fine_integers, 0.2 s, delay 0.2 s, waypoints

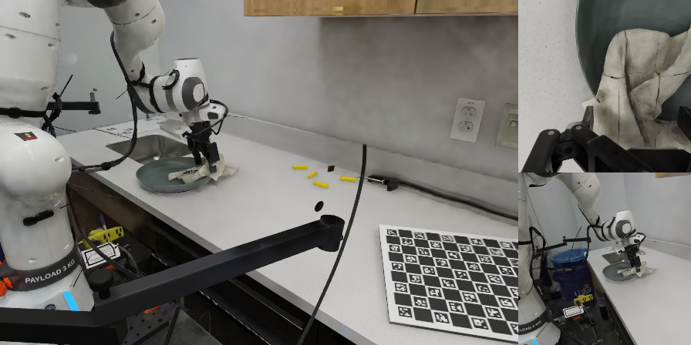R 537 186 45, 11 -2 -99, 14 99 0, 88. Camera -133 -690 484, 67 64 -38, 69 -72 0
53694,18603,4525,2086,30214,-121,8820

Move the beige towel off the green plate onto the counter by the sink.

53793,18666,4533,2079,30213,-126,8427
